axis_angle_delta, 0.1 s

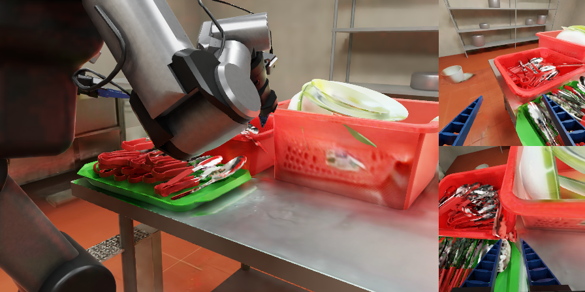R 453 -115 169, 63 36 -69, 31 -93 -20, 33. L 342 318 203, 94 -24 -25, -25 -97 1, 101. Camera -234 -723 352, 66 71 -26, 73 -68 0

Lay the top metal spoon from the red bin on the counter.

right position: 0.4 0.6 0.0; rotation: -0.79 -0.39 0.48 0.5; gripper: 3.3
